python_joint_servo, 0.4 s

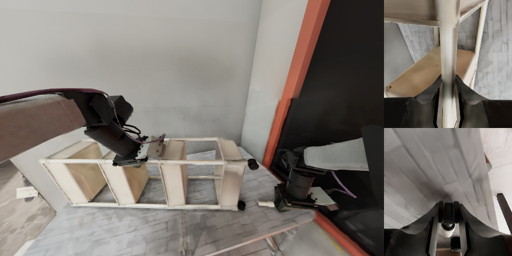R joints -17 111 71 -49 5 81, 329 -309 21, -1 -9 -100, -99 14 0, 26. L joints 3 79 85 -73 16 92, 306 235 248, 39 -25 -88, -92 -2 -40, 15. Camera 19 11 506, 92 10 -39, 8 -100 -4
right.servo_j([-0.291, 1.935, 1.235, -0.855, 0.089, 1.415])
right.gripper.move(0.026)
left.servo_j([0.059, 1.381, 1.478, -1.268, 0.281, 1.608])
left.gripper.move(0.015)

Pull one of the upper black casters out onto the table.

right.servo_j([-0.294, 1.936, 1.234, -0.866, 0.092, 1.410])
right.gripper.move(0.000)
left.servo_j([0.059, 1.381, 1.478, -1.265, 0.281, 1.607])
left.gripper.move(0.000)
